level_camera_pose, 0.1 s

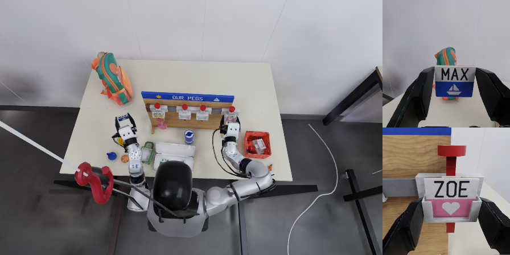R 191 857 493, 6 -1 100, 100 1 -6, 56. L -297 811 466, -37 -23 90, 92 0 38, 47. Camera 1069, 1 89 46, 100 -1 0
R548714373506499600600501494056 L426703366463477590592500538047

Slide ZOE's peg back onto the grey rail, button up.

R548714373506499600600501494069 L426703366463477590592500538002
